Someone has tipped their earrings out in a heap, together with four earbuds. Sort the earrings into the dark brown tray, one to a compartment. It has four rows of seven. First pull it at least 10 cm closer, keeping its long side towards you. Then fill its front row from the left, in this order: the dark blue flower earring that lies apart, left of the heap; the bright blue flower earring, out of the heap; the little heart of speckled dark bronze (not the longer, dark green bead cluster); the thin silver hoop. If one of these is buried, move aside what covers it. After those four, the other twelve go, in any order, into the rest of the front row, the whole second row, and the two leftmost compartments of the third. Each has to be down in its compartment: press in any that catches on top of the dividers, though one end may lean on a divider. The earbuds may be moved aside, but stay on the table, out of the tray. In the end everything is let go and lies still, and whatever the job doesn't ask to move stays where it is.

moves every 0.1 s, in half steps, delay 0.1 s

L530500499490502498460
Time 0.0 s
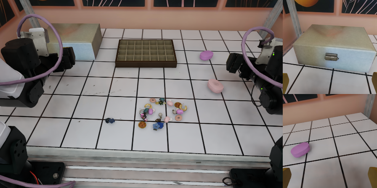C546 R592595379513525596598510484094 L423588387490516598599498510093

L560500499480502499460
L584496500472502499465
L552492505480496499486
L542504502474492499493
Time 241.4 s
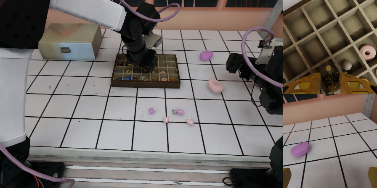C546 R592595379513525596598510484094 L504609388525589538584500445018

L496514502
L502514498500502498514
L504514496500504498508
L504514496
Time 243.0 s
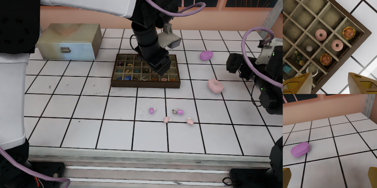C546 R592595379513525596598510484094 L513599372525594525561505421037

L525524397478548533500
L523534395476548537500
L517542393476548539500
L513542397476546539500
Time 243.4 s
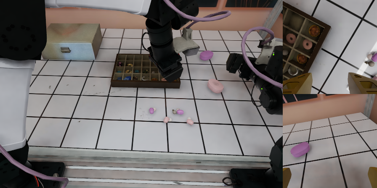C546 R592595379513525596598510484094 L521596360521596516541507409037

L507538406478542537500
L500536420480536533500
L493544434482532533500
L487552445481528531500
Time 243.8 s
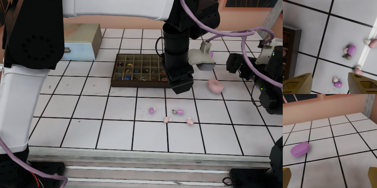C546 R592595379513525596598510484094 L526597349515599509522505403037

L488554453483526529500
L486552457483522527500
L488546461485520525500
L488540465487518523500
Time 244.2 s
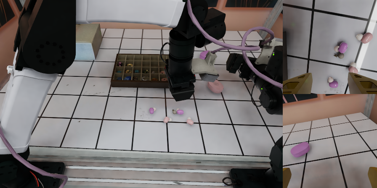C546 R592595379513525596598510484094 L526601345509600505512504401037

L486542469487514521500
L485544471487510519500
L485548475489508519500
L485546475489506519500
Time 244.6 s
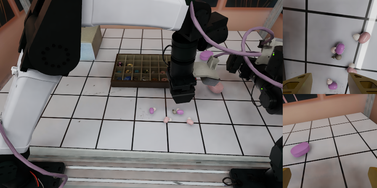C546 R592595379513525596598510484094 L527602344507600504508503400037

L485546475489506519500
L485544475489506517500
L485540475489506517500
L485540475489506517500
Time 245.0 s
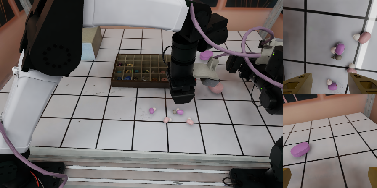C546 R592595379513525596598510484094 L527602344507600503508503400037

L485540475489506517500
L485536477491504516500
L485522483493504512500
L488506491496502506500
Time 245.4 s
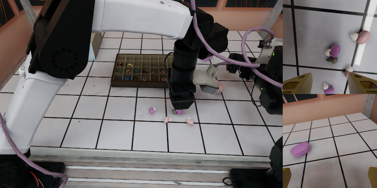C546 R592595379513525596598510484094 L526607342502600500505500400037

L492496496
L496494500
L496496500
L498496500
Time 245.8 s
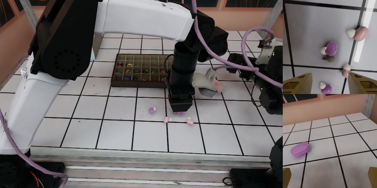C546 R592595379513525596598510484094 L525608341500600499505499400037

L498496502
L500496502
L500496500
L500496502
L498496502
L500494502
L500494502
L502494502
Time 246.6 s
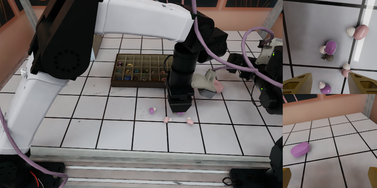C546 R592595379513525596598510484094 L524608341499600498505498400037

L502494502
L498508508502510498495
L497524514502522498495
L501534514504520496495
L511536517506514494500
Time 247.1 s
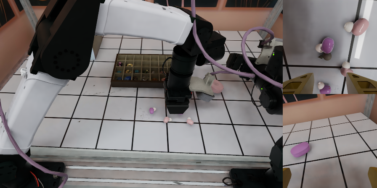C546 R592595379513525596598510484094 L522611340496600497499497400033

L517522519506506492500
L519510519506502492500
L517508519506500492500
L513508517504500494500
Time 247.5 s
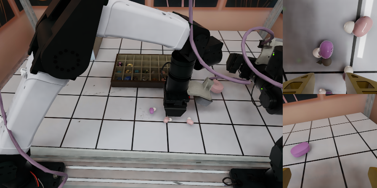C546 R592595379513525596598510484094 L523613340497600498495497400031

L511516515504500494500
L511524513
L509530512
L510530510
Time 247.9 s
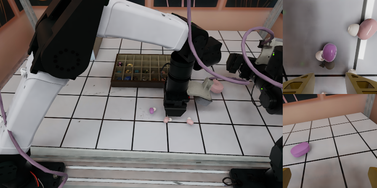C546 R592595379513525596598510484094 L523615341498600498495498400031

L510528510
L508528508
L506526508
L504524508
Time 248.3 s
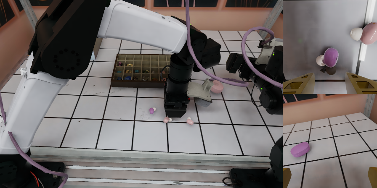C546 R592595379513525596598510484094 L524616341500600499495499400031

L504522508500500500495
L502522506500500502495
L502522506500500502495
L502522506500498502495
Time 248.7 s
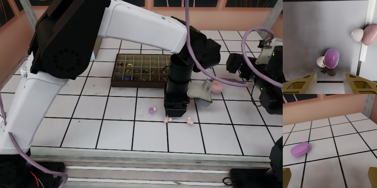C546 R592595379513525596598510484094 L524616342500600499494499400026

L502520506500498502495
L500520504500498502495
L500512502500500502495
L502504502502500500495
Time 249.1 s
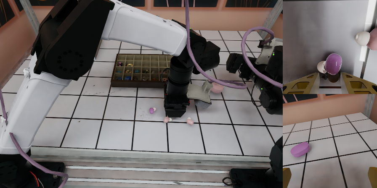C546 R592595379513525596598510484094 L524619342500600499495499400019

L500500502502500500495
L500500502502500500495
L498482500500500500495
L498464500500500502495
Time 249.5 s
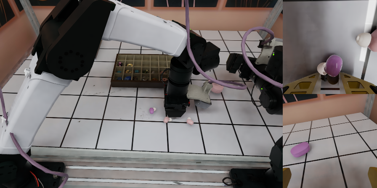C546 R592595379513525596598510484094 L524619342500600499495499400017

L498426500502500500509
L498388500
L494400498
L488424495
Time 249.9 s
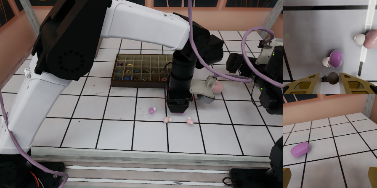C546 R592595379513525596598510484094 L526613343501600500495500400017

L477450489
L480458491
L486458495
L488456495
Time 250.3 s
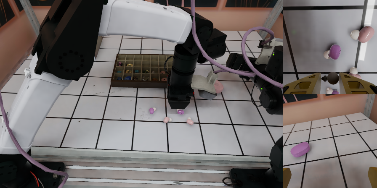C546 R592595379513525596598510484094 L525610343499600499495498400017

L492458496
L498462500
L502474500
L502492500
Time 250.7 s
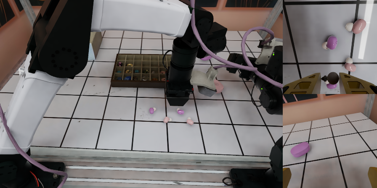C546 R592595379513525596598510484094 L524605342500600499495499400017

L500506500
L500510500
L502508500
L502508500
L502508500
L502508500
L502508500
L502508500
L500508500
L504508532500486496500
L505508562502472492500
L505508564502470490500
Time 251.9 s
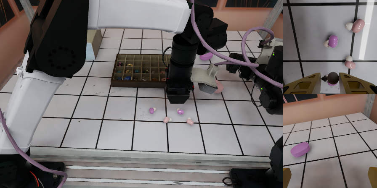C546 R592595379513525596598510484094 L524603343501600500496500400017

L504512576502464490500
L512514578503460486500
L519514563503468488500
L517514569503464486500
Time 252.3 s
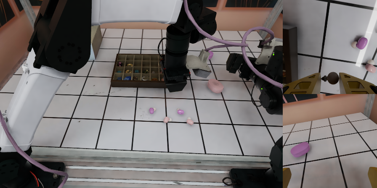C546 R592595379513525596598510484094 L523603355505600502514501401017

L520512579505460484500
L519512567503468484500
L518512577505464484500
L520512581505460482500
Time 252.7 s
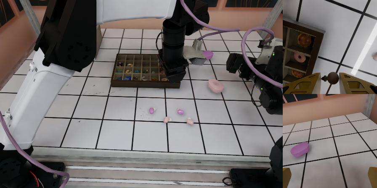C546 R592595379513525596598510484094 L524603365509599505530503405017

L523512567503466484500
L519514571505466484500
L517514569503466484500
L517512569505466484500
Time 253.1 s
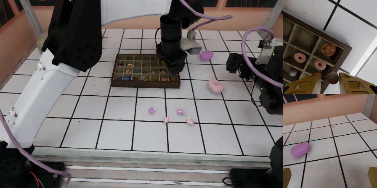C546 R592595379513525596598510484094 L525603375513599510546503411017

L515522563505468484500
L513530551503470486500
L516532543503474488500
L518534537503478488500
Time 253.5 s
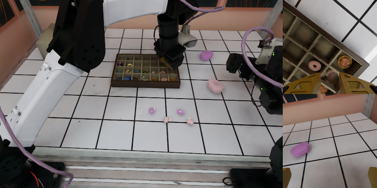C546 R592595379513525596598510484094 L525604382517598513558501419017

L518532535503480488500
L518524535505482488500
L513528529506488490500
L511536523504492492500
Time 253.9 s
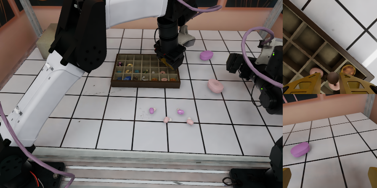C546 R592595379513525596598510484094 L526606385519597515564500424017

L509542518502494496500
L507536516502494496500
L509530516502496496500
L507530514
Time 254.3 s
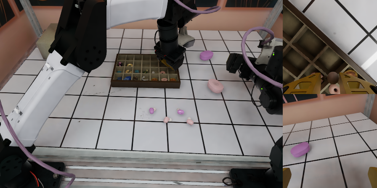C546 R592595379513525596598510484094 L527608385519597516566499425017

L507528514
L507528512
L507528514
L505524512
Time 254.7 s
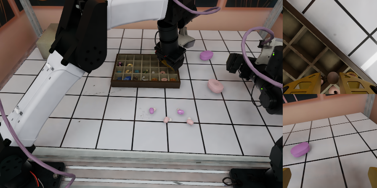C546 R592595379513525596598510484094 L527609386520597516566499425017

L502516508
L500508504
hold
hold
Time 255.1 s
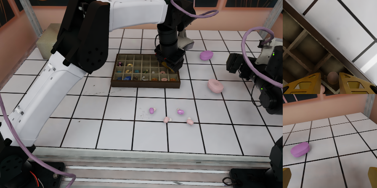C546 R592595379513525596598510484094 L528611387520596517567499426017

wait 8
L504496494
L510496490
L508496490500502500514
L506496492502500500508
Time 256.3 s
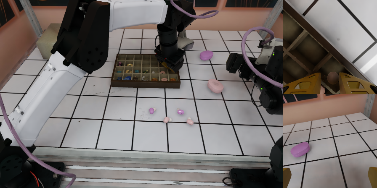C546 R592595379513525596598510484094 L528612387520596517567499426019

L504496494
L506494494
L506464492
L506436492
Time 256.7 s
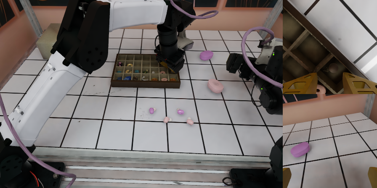C546 R592595379513525596598510484094 L527612388520596518568500426025

L487402487498494500500
L469382483494486500500
L434420465488484507500
L407452450485482511500
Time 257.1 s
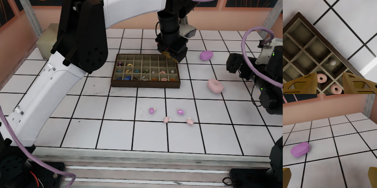C546 R592595379513525596598510484094 L528600388522595520570499428025

L395468447485482511500
L404452465492482502500
L417444478500482496500
L425446482504484494500
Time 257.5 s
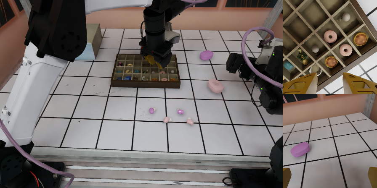C546 R592595379513525596598510484094 L511600378510599510576499435025

L429452479504484494500
L429456479504484494500
L429458479504484494500
L425460480502484494500
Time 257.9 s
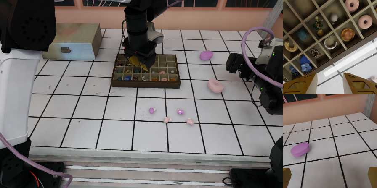C546 R592595379513525596598510484094 L498598373508599508581498441025

L425460480502484494500
L425462478502484496500
L425464474500484496500
L425466472500486496500
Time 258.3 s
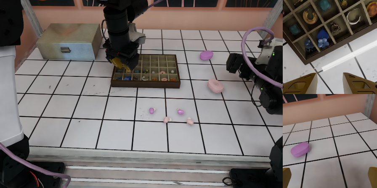C546 R592595379513525596598510484094 L484597369505600506586499449025

L422468470500486496500
L422470468500486496500
L422470466498486498500
L424472466498488498500
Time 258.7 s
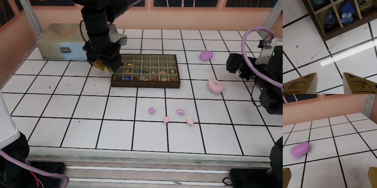C546 R592595379513525596598510484094 L471595364504600505590499457025

L422474464496488498500
L418476460496490500500
L422476458494492500500
L444476463494496500500
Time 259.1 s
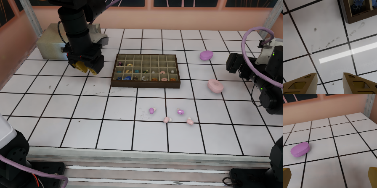C546 R592595379513525596598510484094 L458594361503600505594499466025

L452478462492498502500
L456482462492500502500
L454484460490500502500
L458482462492500502500
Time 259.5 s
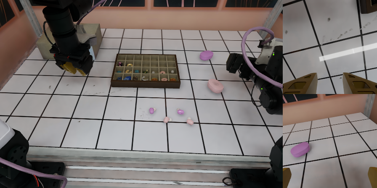C546 R592595379513525596598510484094 L451593359502600504596499471025

L466482466492502500500
L472482465492502500500
L474484467492502500500
L476484467492502500500
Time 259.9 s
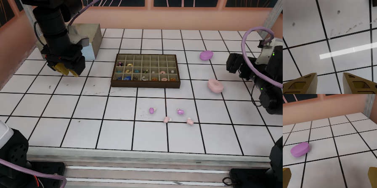C546 R592595379513525596598510484094 L446593357501600503596500473025

L476484467492502500500
L476482467494502500500
L482482469494502500500
L489482471494504500500
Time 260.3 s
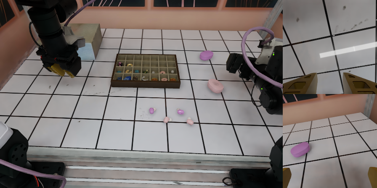C546 R592595379513525596598510484094 L443593356501600502597500474025

L493484472494504500500
L493486474494504500500
L493486474494504500500
L493486474494504500500
L493486478494504500500
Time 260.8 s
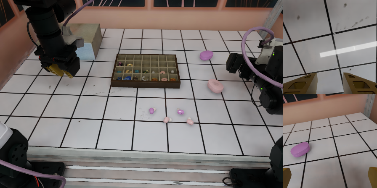C546 R592595379513525596598510484094 L443592355501600502597500474025

L495492484
L500496490
hold
L502498502
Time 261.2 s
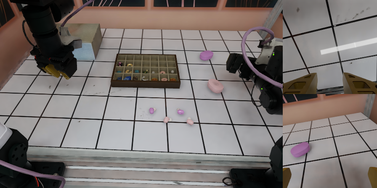C546 R592595379513525596598510484094 L442591352500600499596500472025

L502498504
L502498506
L502498506
L502498506
L502498506
L502498506
L502498506
L502498506
L500498506
L500498506
L500498504
hold
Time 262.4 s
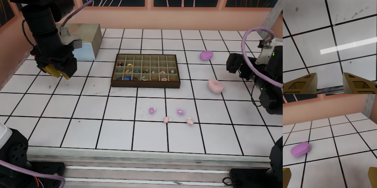C546 R592595379513525596598510484094 L442591352501600499596499472025

hold
hold
hold
hold
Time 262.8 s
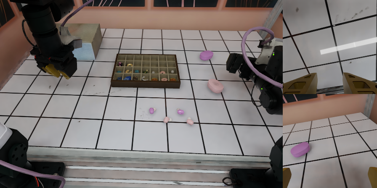C546 R592595379513525596598510484094 L442591352501600499596499472025

hold
hold
hold
hold
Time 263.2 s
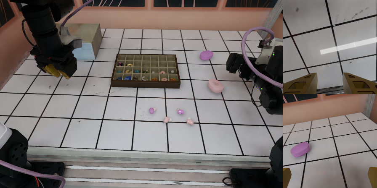C546 R592595379513525596598510484094 L442591352501600499596499472025

done
